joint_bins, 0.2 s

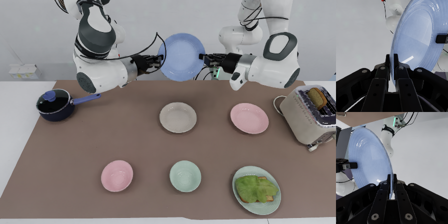R joints -4 15 19 -90 57 65 49, 402 -62 369, -72 63 -30, -58 -78 -25, 8. L joints -5 5 -6 -103 -62 64 -44, 392 114 368, -64 -73 -26, 67 -69 29, 7. Camera 1054 -38 886, -59 1 -81, 1 100 1

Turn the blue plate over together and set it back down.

127 136 128 126 140 120 147 0 130 135 128 124 116 119 111 1
